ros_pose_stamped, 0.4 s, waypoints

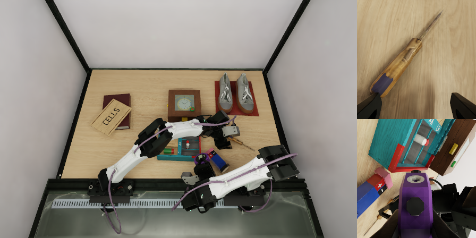R 80 -113 144, 84 1 -55, 49 43 76, 24. L 227 -269 30, -11 -69 -72, -98 -2 18, 71. Camera -179 -1 961, 50 -1 -86, 0 -100 1
right_pose: {position: {x: 0.0803, y: -0.1135, z: 0.1439}, orientation: {x: 0.467, y: 0.745, z: 0.260, w: 0.400}}
right_gripper: {position: 0.0239}
left_pose: {position: {x: 0.2272, y: -0.2691, z: 0.0299}, orientation: {x: 0.686, y: -0.623, z: 0.204, w: 0.316}}
left_gripper: {position: 0.0705}

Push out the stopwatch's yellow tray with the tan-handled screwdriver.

right_pose: {position: {x: 0.0801, y: -0.1134, z: 0.1441}, orientation: {x: 0.467, y: 0.745, z: 0.260, w: 0.400}}
right_gripper: {position: 0.0000}
left_pose: {position: {x: 0.2382, y: -0.2821, z: 0.0389}, orientation: {x: 0.667, y: -0.628, z: 0.246, w: 0.317}}
left_gripper: {position: 0.0698}
